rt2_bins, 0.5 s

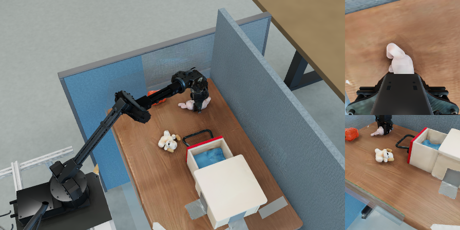R 451 192 15, 6 3 -100, -14 -99 -4, 25. Camera 151 -457 962, 18 55 -82, 95 -32 0

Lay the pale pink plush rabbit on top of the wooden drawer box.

0 123 119 166 126 134 125 255
